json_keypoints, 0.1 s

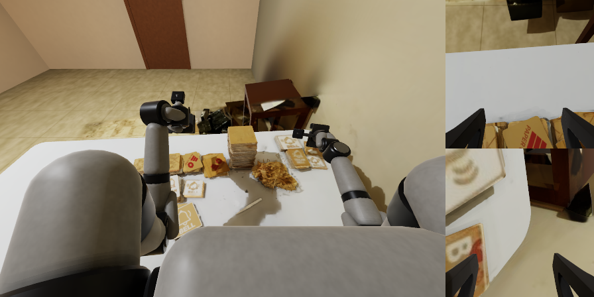R 644 -372 67, 78 -16 -61, 59 -12 79, 59. L 566 215 182, 69 0 -72, 0 -100 0, 59. Base. Camera 66 59 577, 69 0 -72, 0 -100 0
{"right": {"points": [551.0, -352.9, 139.4, 620.8, -367.3, 35.0, 668.0, -376.7, 98.1]}, "left": {"points": [482.5, 214.4, 268.4, 565.7, 175.2, 181.7, 565.4, 254.7, 181.9]}, "base": [0.0, 0.0, 0.000]}

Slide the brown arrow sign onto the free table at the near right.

{"right": {"points": [550.1, -354.2, 135.3, 618.6, -368.8, 30.0, 666.9, -378.4, 93.2]}, "left": {"points": [482.4, 214.4, 268.4, 565.7, 174.9, 181.7, 565.4, 255.0, 181.9]}, "base": [-0.1, 0.0, 0.000]}
